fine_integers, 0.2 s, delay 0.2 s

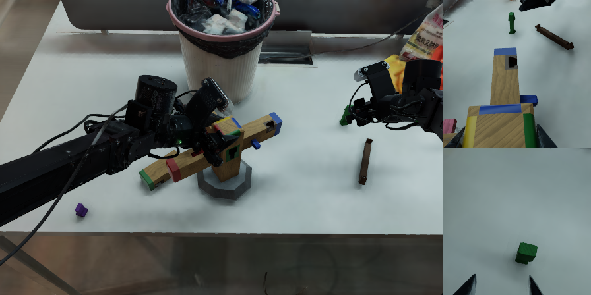R 575 -296 109, 63 29 -72, 42 -91 0, 36. L 421 18 190, 48 -73 -48, -83 -55 0, 48. Camera -2 12 716, 58 2 -81, 6 -100 2
57494,-29631,10927,-27047,-5863,-10985,3634,42139,1787,19012,20713,-11108,12269,4785

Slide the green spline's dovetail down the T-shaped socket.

58573,-30689,10011,-26952,-5967,-11080,3766,42154,1781,19014,20711,-11089,12269,3356
